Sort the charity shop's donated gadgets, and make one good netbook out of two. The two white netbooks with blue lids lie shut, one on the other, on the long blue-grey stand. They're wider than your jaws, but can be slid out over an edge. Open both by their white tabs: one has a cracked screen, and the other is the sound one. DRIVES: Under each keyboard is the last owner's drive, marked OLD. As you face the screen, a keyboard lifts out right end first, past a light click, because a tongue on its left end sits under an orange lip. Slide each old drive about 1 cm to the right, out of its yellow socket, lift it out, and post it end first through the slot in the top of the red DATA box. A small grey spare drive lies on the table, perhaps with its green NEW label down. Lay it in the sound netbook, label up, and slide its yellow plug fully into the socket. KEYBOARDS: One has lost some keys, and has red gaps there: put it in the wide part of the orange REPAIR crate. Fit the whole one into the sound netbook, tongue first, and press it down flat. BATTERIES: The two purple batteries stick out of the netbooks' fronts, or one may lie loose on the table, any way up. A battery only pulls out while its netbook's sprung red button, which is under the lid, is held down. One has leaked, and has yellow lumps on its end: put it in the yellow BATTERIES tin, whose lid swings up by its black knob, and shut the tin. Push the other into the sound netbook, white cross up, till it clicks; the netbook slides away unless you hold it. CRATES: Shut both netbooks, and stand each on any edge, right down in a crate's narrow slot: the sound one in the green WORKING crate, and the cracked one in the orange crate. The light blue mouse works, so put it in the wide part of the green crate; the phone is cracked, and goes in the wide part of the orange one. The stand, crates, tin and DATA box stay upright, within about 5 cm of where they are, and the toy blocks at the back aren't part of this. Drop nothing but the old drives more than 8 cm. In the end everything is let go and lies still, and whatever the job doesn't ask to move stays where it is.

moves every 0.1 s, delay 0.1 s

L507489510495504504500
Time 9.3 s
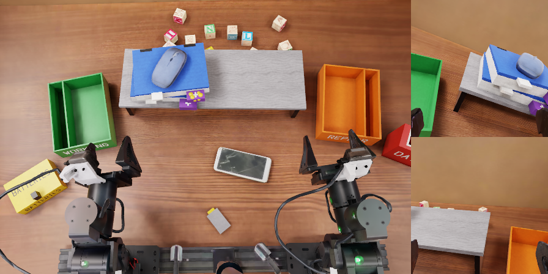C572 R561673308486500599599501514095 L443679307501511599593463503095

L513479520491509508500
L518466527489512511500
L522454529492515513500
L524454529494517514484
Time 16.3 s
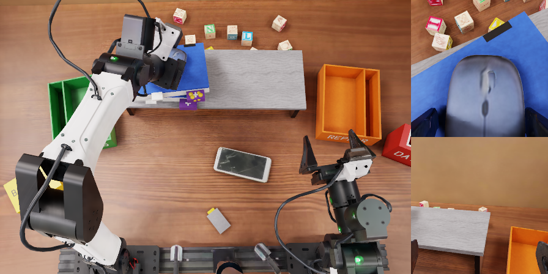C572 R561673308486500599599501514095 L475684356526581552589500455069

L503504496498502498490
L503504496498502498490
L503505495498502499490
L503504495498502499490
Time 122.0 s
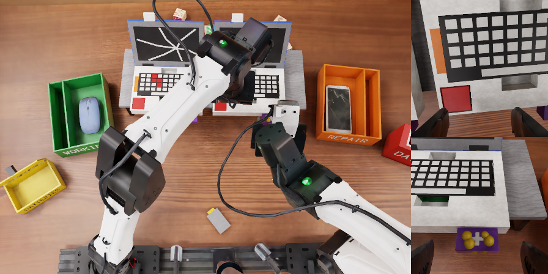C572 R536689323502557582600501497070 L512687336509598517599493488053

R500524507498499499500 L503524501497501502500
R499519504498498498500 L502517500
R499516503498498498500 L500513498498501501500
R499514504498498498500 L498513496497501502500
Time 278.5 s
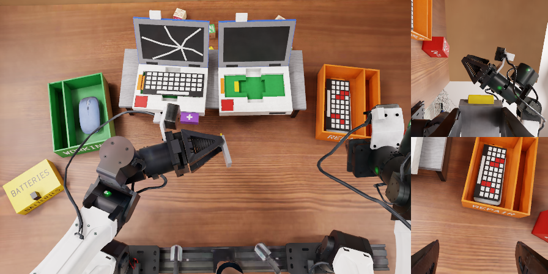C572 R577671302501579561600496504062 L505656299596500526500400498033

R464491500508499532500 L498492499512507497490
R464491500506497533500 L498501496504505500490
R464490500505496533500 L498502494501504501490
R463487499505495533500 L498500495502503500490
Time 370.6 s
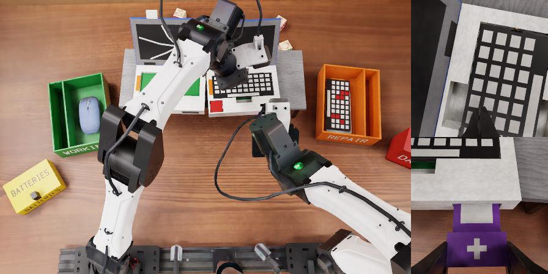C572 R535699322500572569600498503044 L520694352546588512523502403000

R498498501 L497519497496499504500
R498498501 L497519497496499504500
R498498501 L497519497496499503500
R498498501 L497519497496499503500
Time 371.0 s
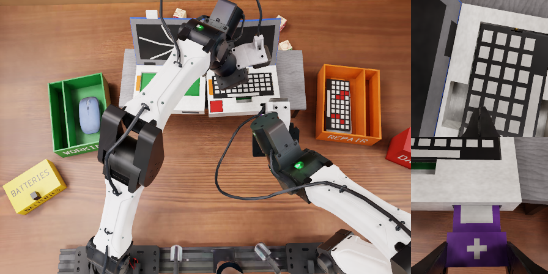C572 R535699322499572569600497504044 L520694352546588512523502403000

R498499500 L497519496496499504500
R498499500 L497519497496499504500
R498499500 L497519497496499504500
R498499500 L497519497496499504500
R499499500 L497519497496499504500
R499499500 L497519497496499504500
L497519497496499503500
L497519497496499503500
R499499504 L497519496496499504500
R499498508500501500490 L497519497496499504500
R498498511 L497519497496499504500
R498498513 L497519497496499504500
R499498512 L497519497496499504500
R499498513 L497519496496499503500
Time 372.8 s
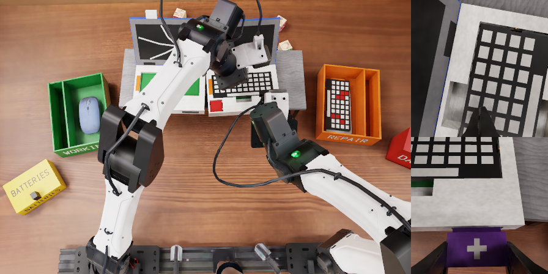C572 R534699328500573569600498503044 L519694352545588513523502403000

R499498508 L497519495495499503500
R499498505 L497520494495500504500
R499498505 L497519494495500503500
R499498505 L497519495495500503500
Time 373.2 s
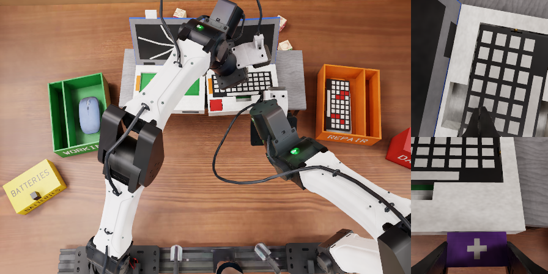C572 R534699329500573569600497503044 L520694353545588513523503403000

R499498505 L497519494495500503500
R499498505 L497519495495499503500
R499498505 L497519494495499503500
R499498505 L497519494495500503500
R499498505 L497519494495500503500
R499498505 L497519494495500503500
R499498505 L497519494495500503500
R499498505 L497519494495500503500
R499498505 L497519494495500503500
R499498505 L497520494495500503500
R499498505 L497519494495500503500
R500499500500503500490 L497519494495500503500
R501499496500505500490 L497520494495499503500
R503499493500506500490 L497507495498500502500
R504500491500508500490 L497497496500500500500
R505500489500508499490 L498489497501500499500
R505500490500507499490 L498489497
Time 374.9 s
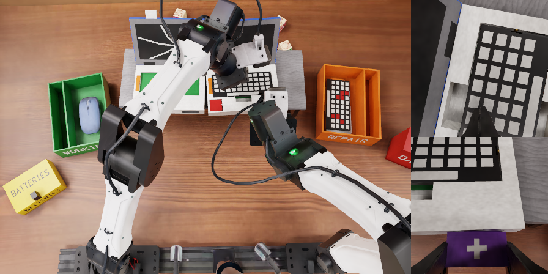C572 R534699328501573569600498501044 L520694352546588513523503403000

R506500492500505499490 L498483498503500498500
R507500493500504498490 L498478498504500497500
R508500494500504498490 L498474498505500497500
R508500494500504498490 L498471499505500496500
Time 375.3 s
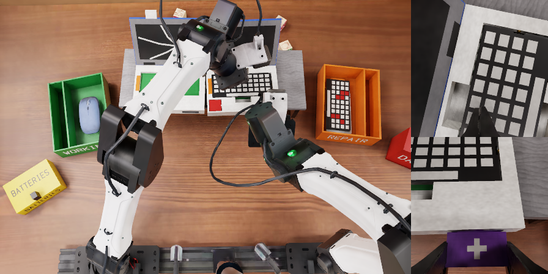C572 R533699327502573569600498499044 L519694352546588513523503403000

R508500494500504498490 L499468500506500496500
R507500495500504498490 L499465501507500495500
R507500497501503498490 L499463501507500495500
R506500499 L499460502508500495500
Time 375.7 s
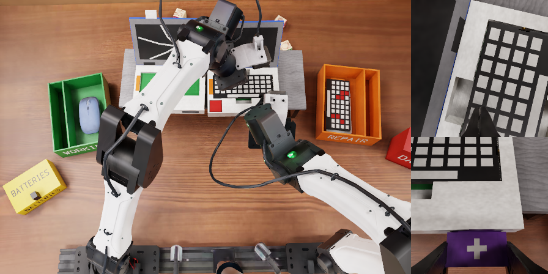C572 R534699326503573568600498497044 L519693352546588513523503403000

R506501499 L500461502508500495500
R504502499 L500463502507500495500
R503502499 L499465502507500495500
R502502499 L500466502507500495500
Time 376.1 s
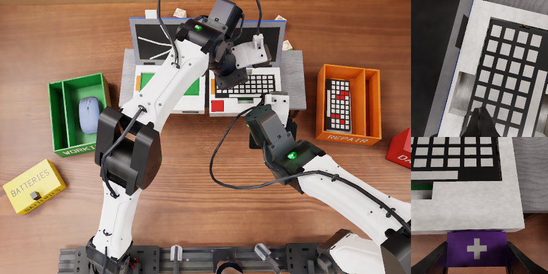C572 R535698326505572569600497496044 L519692352546588514523503403000

R502502499 L500466502507500495500
R501501500 L500467502507500495500
L499471502506500496500
L500482500503500497500
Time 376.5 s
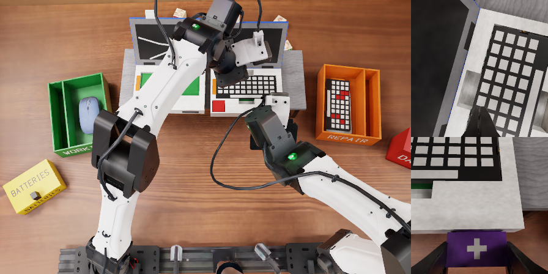C572 R535699325506573569600496496044 L519686352548586518523507403000

L501494499
hold
L501502500
L500502500
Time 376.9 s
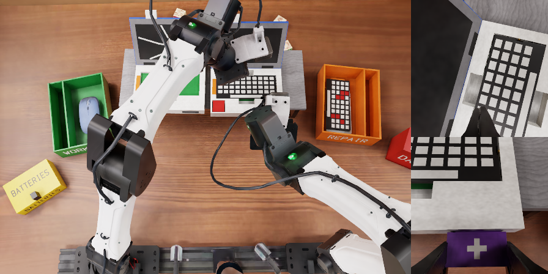C572 R535699325506572569600496495044 L519683352550584520523509403000

L501502500
L500503500
L500503501
L500503501
L500502501
L500502501
L500502501
L500502501
L500502501
L500502501
L500502501
L500502501
L500502501
L500502501
L500502501
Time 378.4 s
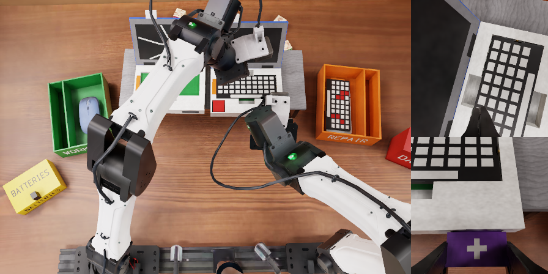C572 R535699326506572569600496495044 L520683352550584519523508403000

hold
hold
hold
hold
R500500500500500500527
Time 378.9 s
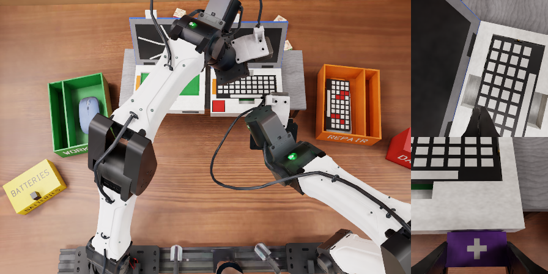C572 R535699326506572569600497495044 L520683352550584519523508403000

R500500500500500500527
R500501500499500500522
R500502498
R499502498
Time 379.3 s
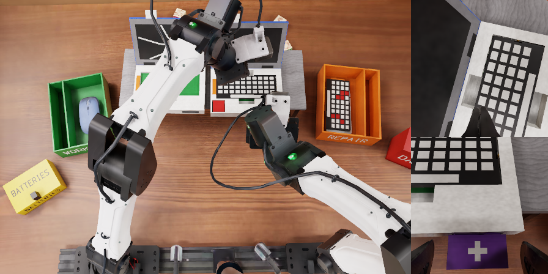C572 R535698326506572570600497495070 L520683352550584519523508403000

R499501499
R499491489
R498480480
R496466475502499502500
R495458476505500504500
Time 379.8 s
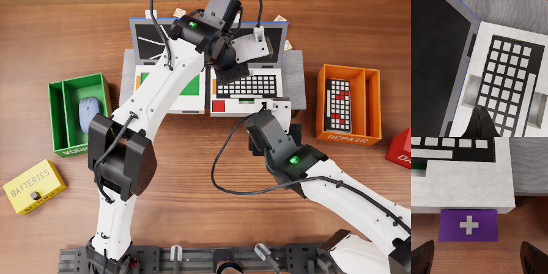C572 R537698320508575565600492497070 L520683352550584519523508403000

R496466485505501504500
R500470483503500504500
R504473477500499502500
R505468472500497503500
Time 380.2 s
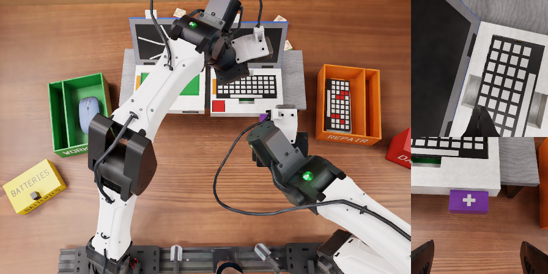C572 R538689311506575565600492499070 L520683352550584519523508403000

R499472483502498504500
R503471488500494505460
R510470488496490503460
R510474502494482505460 L495497489508500503500
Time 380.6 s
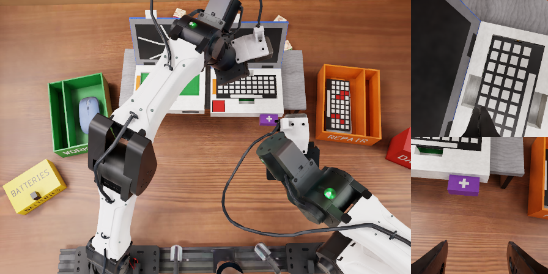C572 R541681304503577564600493503039 L520683352550584519523508403000

R506480520494476506470 L491493479516499505500
R500493530492471504483 L485488468520499508500
R494497535493467505500 L486473466523499508500
R489499528495470505500 L489472474520500507500
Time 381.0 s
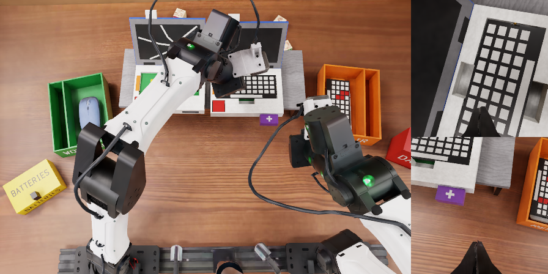C572 R548675311493580559599498515000 L517686347547583530524521405000

R489498529496470505500 L486480477520499508500
R491492534497470507500 L485488478521498509500
R493492531498475506500 L486492478517499509500
R494495530501475507500 L487487475519498509540
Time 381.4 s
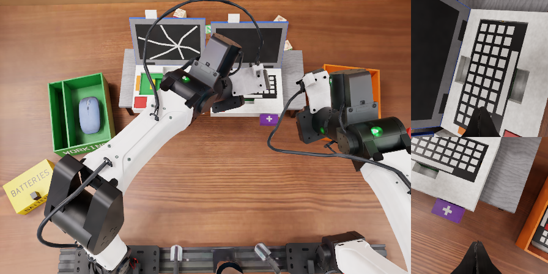C572 R550676322478585549593503536000 L515681340542578546522540411000

R496494533503474509500 L486484473522498509540
R497493529504479509500 L486487475518498508539
R496494530507478510500 L487488474519498509517
R496492534510477512500 L488491472522497509507
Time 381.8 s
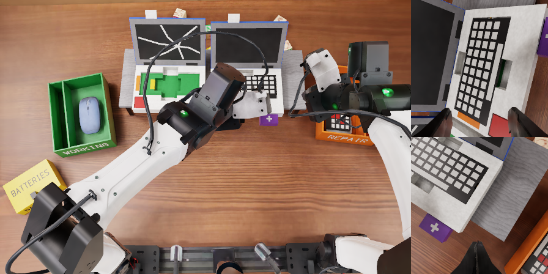C572 R552677332465583543585508553000 L514678333539571559518557420052

R497492530510481511500 L490494474518497508500
R497493532511480512500 L490499476519496509500
R498491535512479513500 L492504478522495509500
R498490531511482512500 L490506480517496509500
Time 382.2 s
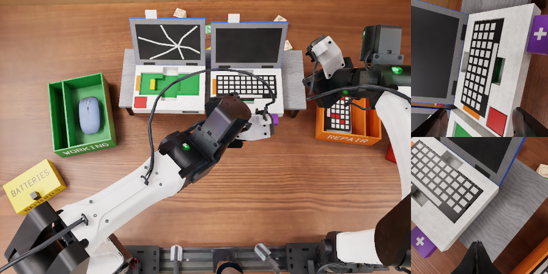C572 R553677342452577542574511566000 L515678325536560572515572432056

R498493531511481512500 L489509487518495510500
R497492535513479513500 L491507494522495508500
R498493529511483512500 L491508494517496509500
R496497529510485511500 L489521493515496513500
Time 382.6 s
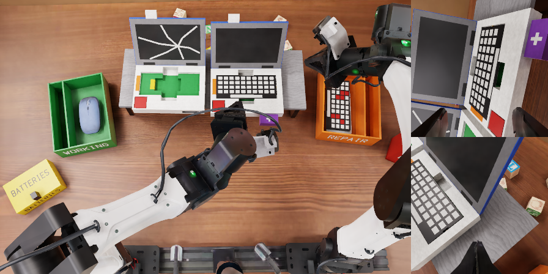C572 R555677354439568540562510578000 L517680322533545583514585449056

R494496533510486511500 L493524496516495512500
R495495535510488511500 L494527494515496513500
R494501535508490510500 L492530493513496514500
R493503537507492509500 L492526494514496513500
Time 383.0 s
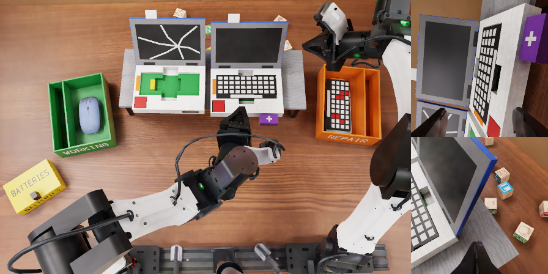C572 R555677365430561538552506585000 L519685322530531590511593464056

R491504540507493509500 L494527493515496514500
R491504527504495508500 L491523493510496514500
R490504526504495508500 L490522493508496514500
R489502527505495507500 L491513495509497510500
